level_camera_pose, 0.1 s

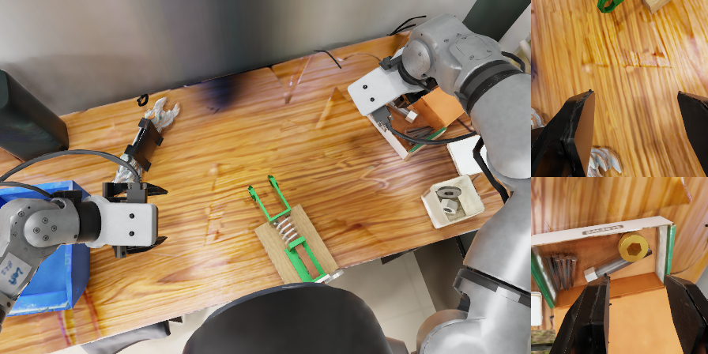R 198 605 343, -2 98 21, -48 -19 85, 38. L -147 590 139, 61 75 25, 0 32 -95, 58. Camera 698, 0 95 31, 100 0 0
R550651336498598521452481585038 L463648285561575525500532405058

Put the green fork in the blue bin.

R550651336498598521452481586037 L468647286559579518487531406060
